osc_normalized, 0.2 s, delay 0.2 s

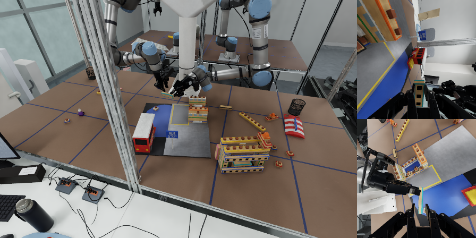R 414 -39 227, -27 17 -95, 92 -24 -31, 35. L 400 7 176, 82 -48 -31, 26 -17 95, 31. Camera 1442 365 842, -75 -23 -62, -29 96 0

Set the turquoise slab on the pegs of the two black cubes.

[-0.015, 0.007, -0.047, 0.000, 0.000, 0.000, 0.19, 0.000, 0.000, 0.000, 0.000, 0.000, 0.000, 1.00]
